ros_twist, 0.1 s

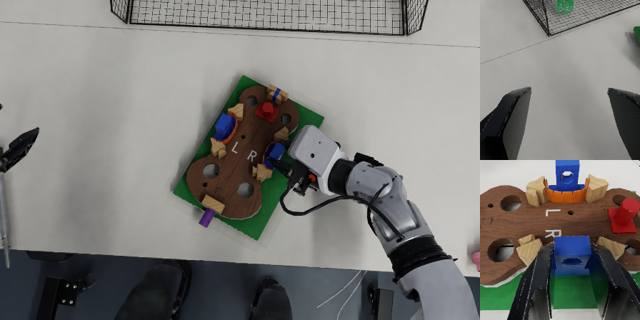R 337 -49 77, 25 83 -50, 96 -29 0, 24. L 280 307 171, 82 -29 -50, -33 -94 0, 59. Camera 144 -33 823, 22 5 -97, 21 -98 0

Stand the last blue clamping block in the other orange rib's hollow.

right_twist: {linear: {x: 0.000, y: 0.000, z: 0.000}, angular: {x: 0.00, y: 0.00, z: 0.00}}
right_gripper: {position: 0.015}
left_twist: {linear: {x: 0.000, y: 0.000, z: 0.000}, angular: {x: 0.00, y: 0.00, z: 0.00}}
left_gripper: {position: 0.059}
